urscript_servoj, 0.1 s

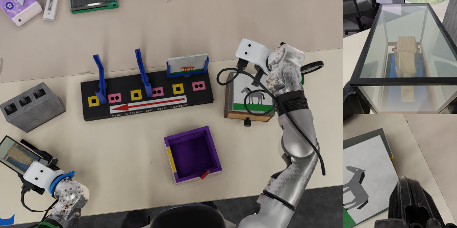R joints -93 -55 83 50 26 28 64, 412 -249 127, 33 10 -94, 83 -51 24, 0. L joints -1 71 -42 -16 -71 -35 78, 234 370 68, 58 77 -27, 80 -60 0, 62. Camera 70 17 958, 28 -3 -96, -11 -99 0
servoj([-1.6220, -0.9635, 1.4537, 0.8643, 0.4573, 0.4901, 1.1153]) # right
rq_move(255) # right
servoj([-0.0143, 1.2403, -0.7326, -0.2877, -1.2398, -0.6144, 1.3571]) # left
rq_move(60) # left

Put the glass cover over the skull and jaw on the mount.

servoj([-0.0253, 1.1992, -0.7482, -0.2427, -1.2101, -0.6195, 1.3383]) # left
rq_move(188) # left
